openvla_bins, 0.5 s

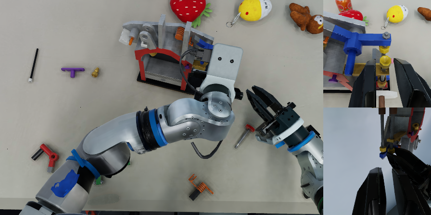R 191 -31 564, -62 -75 21, -78 58 -24, 15. L 119 -88 563, 20 -62 76, 97 22 -8, 21. Camera 663, 0 -36 -93

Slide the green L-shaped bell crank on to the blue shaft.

128 128 128 128 128 128 46 126 135 119 128 128 128 60
